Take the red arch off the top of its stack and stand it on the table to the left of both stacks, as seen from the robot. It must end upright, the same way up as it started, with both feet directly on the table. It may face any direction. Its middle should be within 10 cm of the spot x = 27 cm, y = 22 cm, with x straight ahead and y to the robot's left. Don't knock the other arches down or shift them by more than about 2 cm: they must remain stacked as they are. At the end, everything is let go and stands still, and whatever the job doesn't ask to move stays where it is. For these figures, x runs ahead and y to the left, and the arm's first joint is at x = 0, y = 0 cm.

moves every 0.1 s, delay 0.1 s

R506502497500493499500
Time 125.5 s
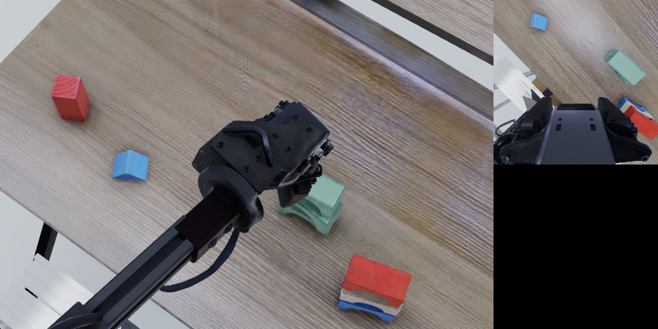C567 R500669317481598508403483483056

R512503494500486497500
R518505491500484496500
R522507488500485497500
R525509487500486497500
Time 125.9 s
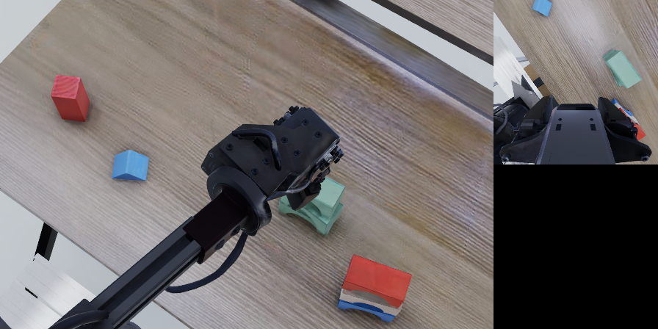C567 R504671314483598504410486459056

R526509488500486496500
R526509489500486496500
R527508489500486496500
R526509489501485496500
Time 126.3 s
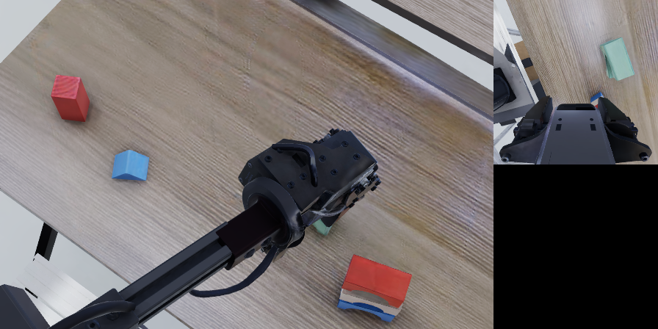C567 R512674309486599500422489438056

R526510489501485495500
R526511489501486495500
R525512489501486495500
R516508493500493497500
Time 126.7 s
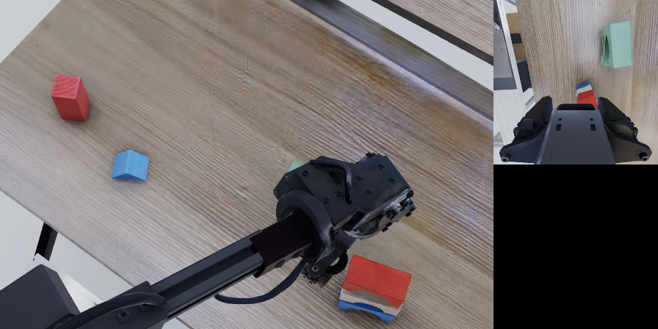C567 R521679306492600499440494420056

R514507493500494497500
R515509494501490497500
R516510492500492497500
R511506495500496498500
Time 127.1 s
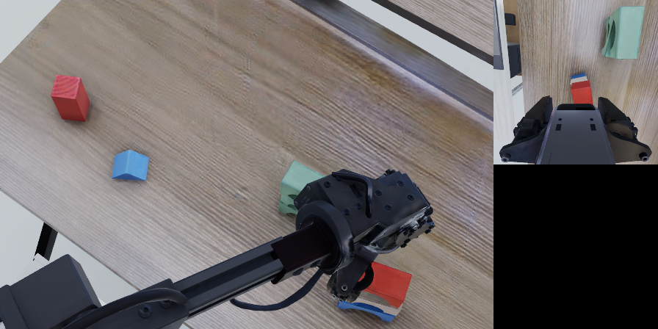C567 R525681304495600499450496413056

R508506496500497499500
R508507496500496498500
R507509495500496498500
R508506496501496498500
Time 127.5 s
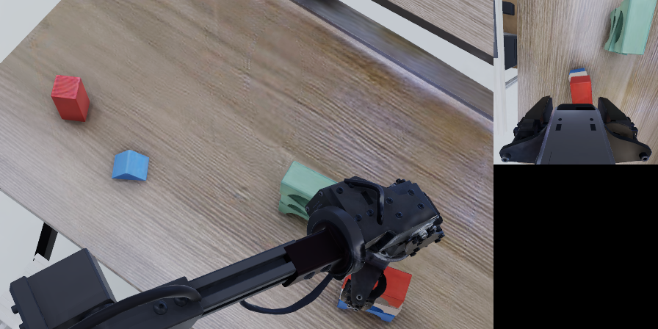C567 R527683303497600499455497410056

R507507496500496499500
R507508496500496498500
R505507496
R503504496
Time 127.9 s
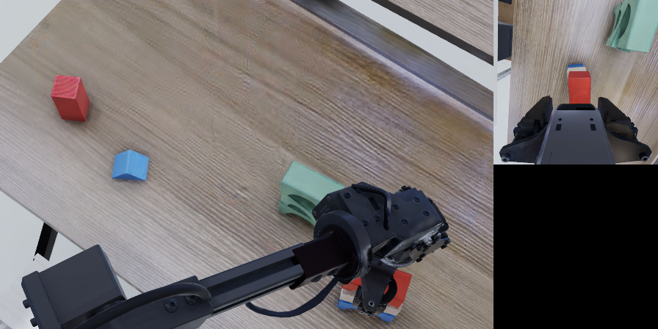C567 R529685303499600499462499407056

R502502498
R502502498
R502502498
R503502498
R501502498
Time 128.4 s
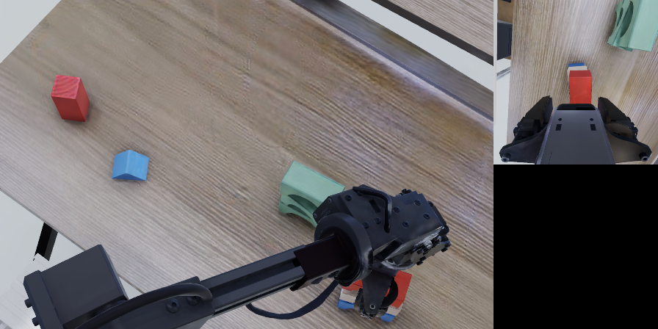C567 R530685302499600499462499408056

hold
hold
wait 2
R500508501
R500514502
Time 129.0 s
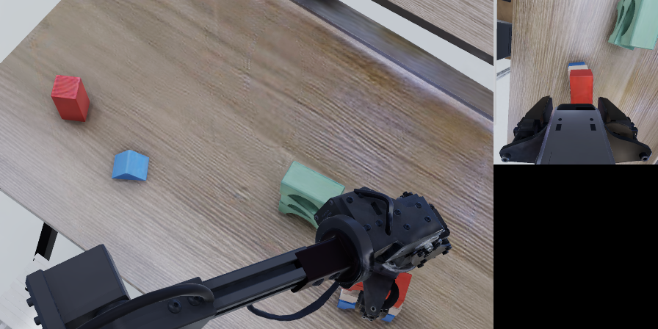C567 R530686302500600500462500408056

R499515503
R499509503
R499507501
R499506501
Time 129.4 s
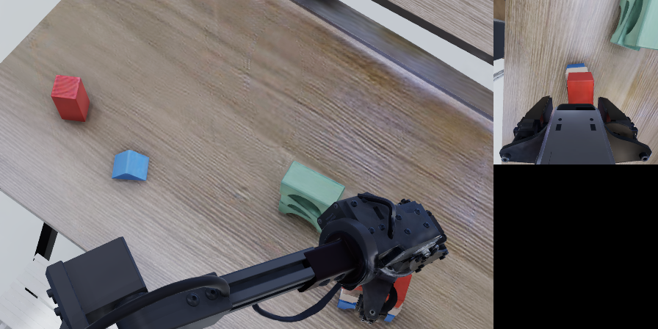C567 R530691303500600499462499408056

R499508501
R499508501
R499508502
R499507502
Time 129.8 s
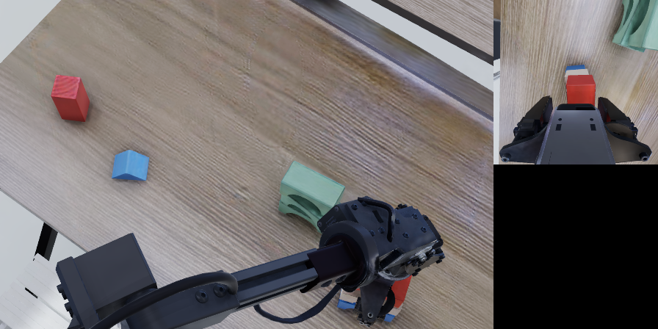C567 R530694303500600499462499408056

R499504501
hold
R500500501500500500460
R500500501500500500460
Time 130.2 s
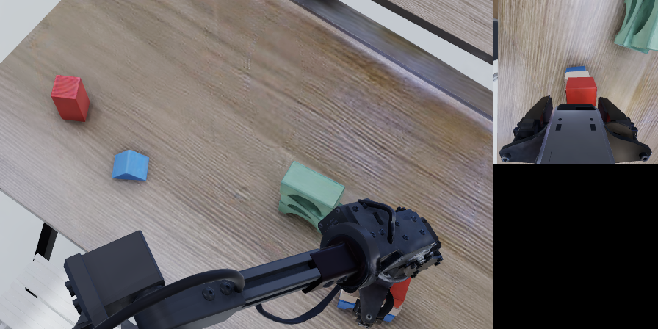C567 R530695303499600499462499408043

R500500502500499500474
R499501501500500501488
R499500501500500501488
R499500501500500500488
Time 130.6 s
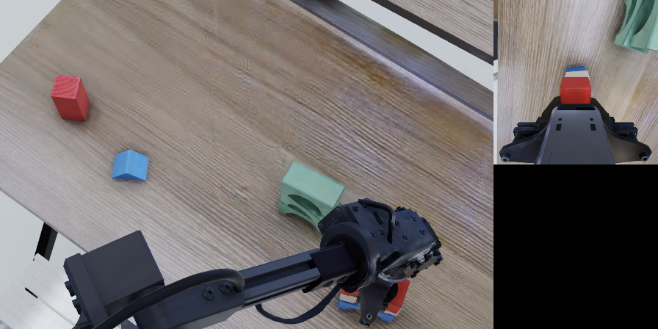C567 R530695303499600499462499407029

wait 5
R500488500
R500476500
R493462506
R489450512
R482464521
R477484526
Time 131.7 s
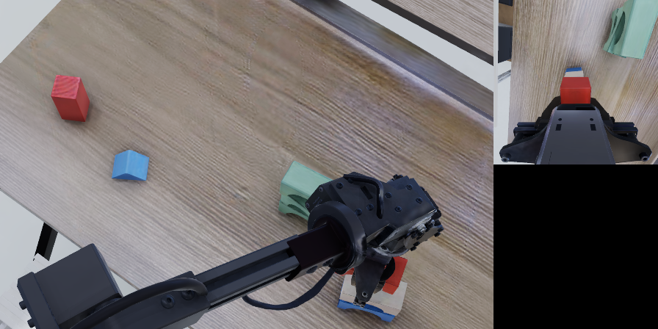C567 R527681307500600499461500408029

R472494527
R480496517
R480496517
R476497521
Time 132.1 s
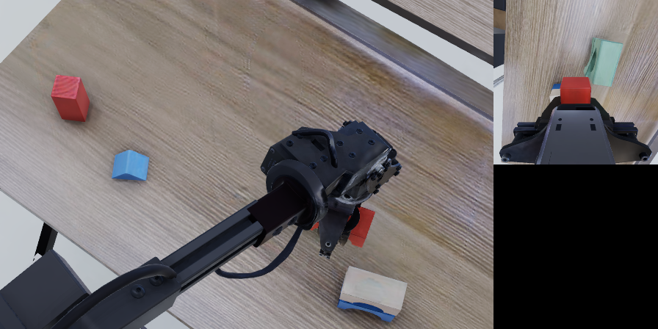C567 R520680316501600500462500408029

R471498526
R479498517
R480498517
R477498521
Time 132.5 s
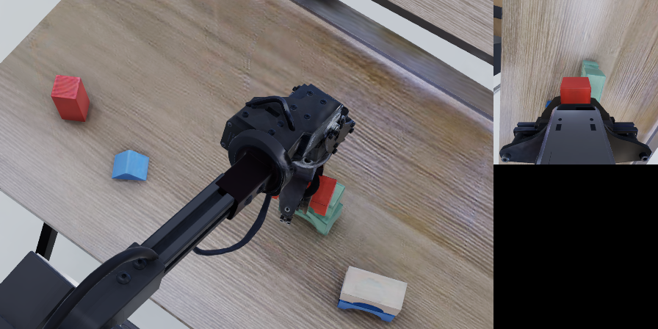C567 R511680324501600500461501408029

R472498527
R480498517499498502490
R481499517
R478498521
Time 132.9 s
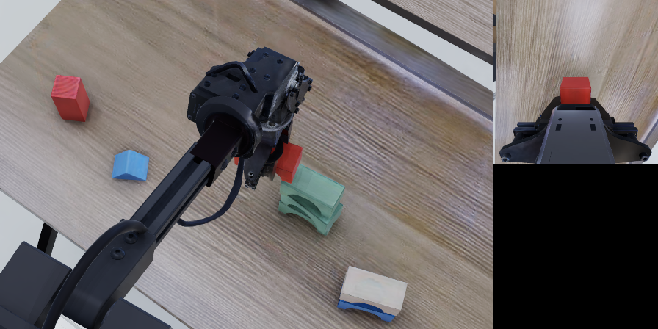C567 R503680333502600500461501408029

R472499526
R480498517
R481499517
R477498522
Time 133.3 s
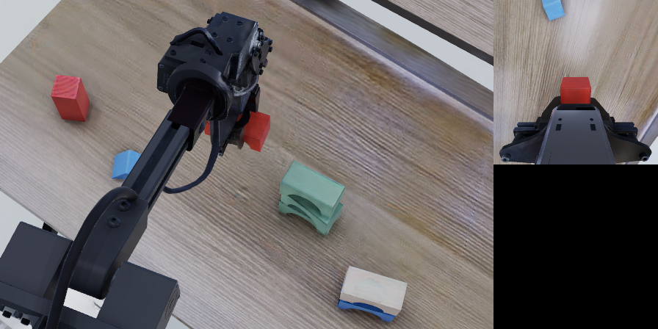C567 R496680341502600501463501407029

R472499526
R479500516
R480501516
R477501521
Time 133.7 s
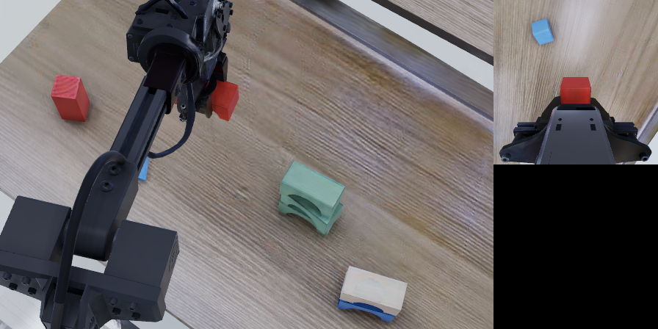C567 R488680350502600501463501407029

R473502525
R481502515
R482509513
R481515517
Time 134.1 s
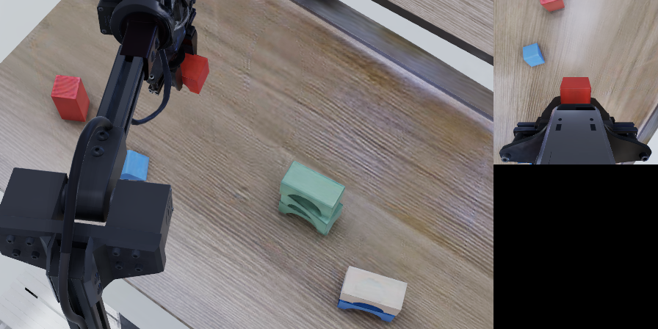C567 R480682358501600501463502407029

R478521521
R484513514
R489518510
R491526510
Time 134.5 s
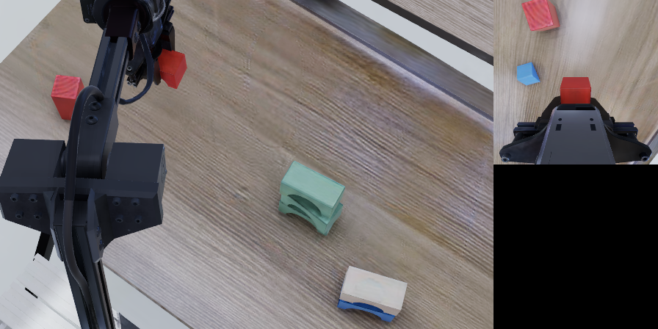C567 R474689364501600497463498407029

R490531510
R492523506
R495518504
R498517503
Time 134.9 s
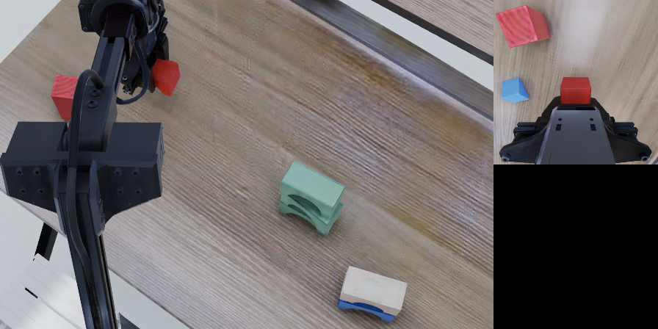C567 R471699367501600498464498407029

R498517502
R499514501
R499511501
R499509501
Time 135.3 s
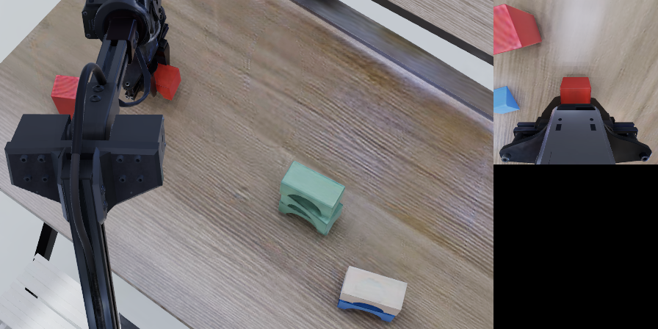C567 R471705368501600499464499407029

R498508501
R499507501
R499507500
R498507500
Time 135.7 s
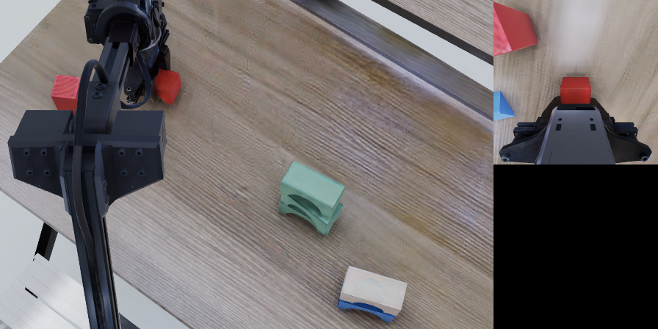C567 R471708368501600499464499407029

R499504500
R498501501
hold
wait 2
R499500500500501501527
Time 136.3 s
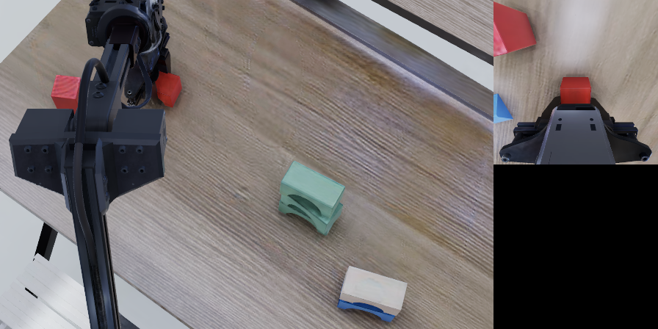C567 R471709368501600499464499407029

R499500500500500500527
R500500501500500500520
hold
hold
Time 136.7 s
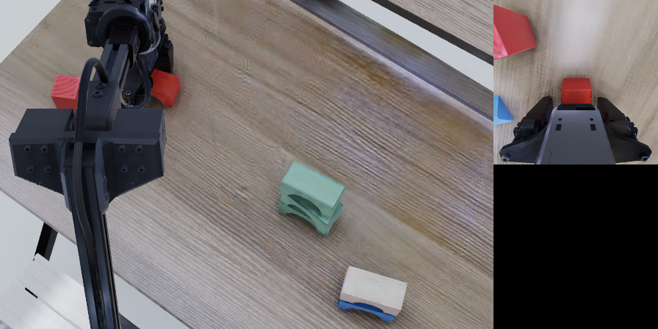C567 R470710368501600498463499407055

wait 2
R500485501
R501472499
R501456500
R500445501
R500463500
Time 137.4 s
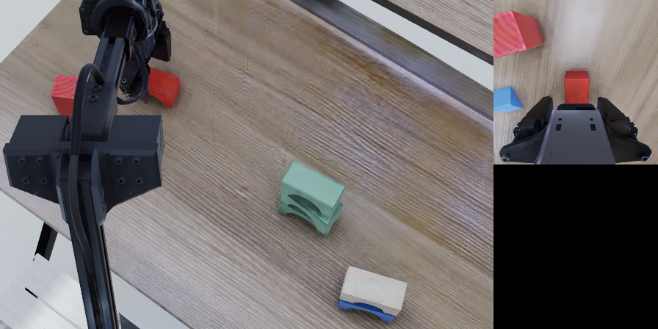C567 R470697368501600499463499407055

R500484499
R501496497
R501498496
R501498497
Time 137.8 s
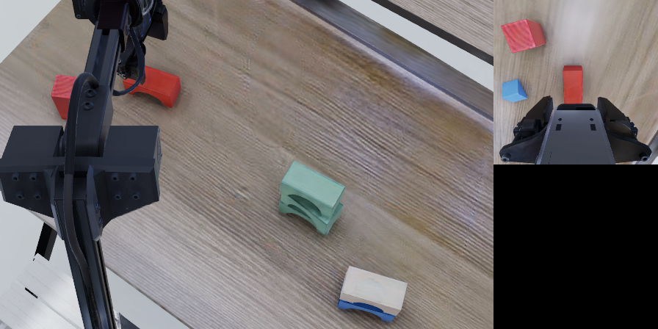C567 R470693369501600501463501407055

R500499498
hold
hold
hold
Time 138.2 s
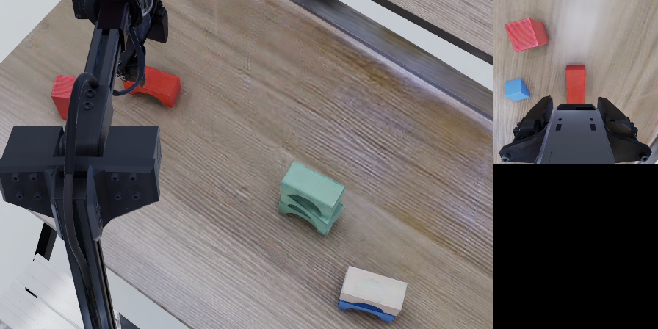C567 R470693368501600499463499407055

hold
hold
hold
hold
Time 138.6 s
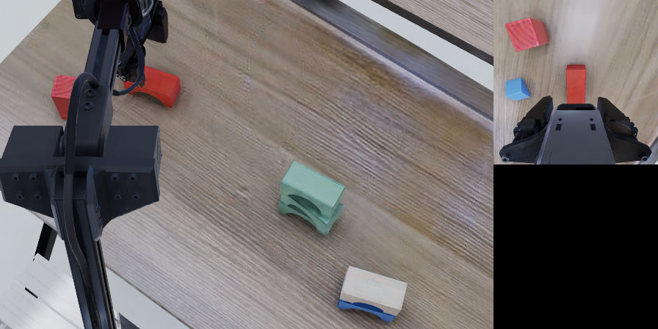C567 R470693368501600499463499407055

hold
hold
hold
hold
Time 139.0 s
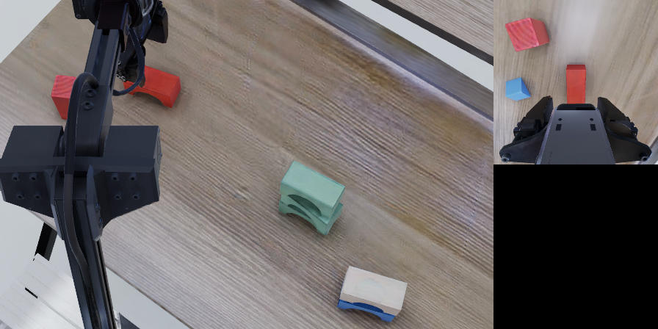C567 R470693368501600499463499407055

hold
hold
hold
hold
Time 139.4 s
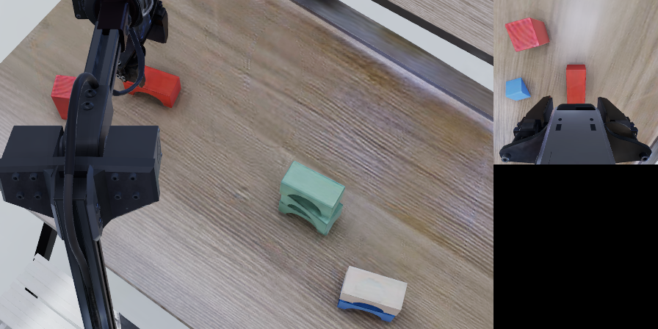C567 R470693368501600499463499407055

done
